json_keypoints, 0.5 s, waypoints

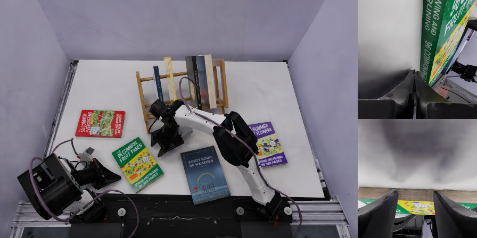R 248 93 25, -11 22 -97, -83 -56 -4, 50. L 136 250 13, 43 -69 -59, 33 -48 81, 0. Camera -157 14 953, 51 -1 -86, -1 -100 0
{"right": {"points": [260.4, 66.6, 141.7, 276.5, 112.5, 26.6, 218.7, 73.6, 24.2]}, "left": {"points": [84.5, 332.6, 83.4, 139.5, 245.3, 21.2, 132.8, 254.9, 5.0]}}

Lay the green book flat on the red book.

{"right": {"points": [257.1, 67.8, 135.8, 270.0, 111.4, 19.4, 211.8, 72.2, 19.4]}, "left": {"points": [81.2, 328.2, 81.2, 140.9, 239.5, 25.7, 134.8, 248.3, 8.8]}}
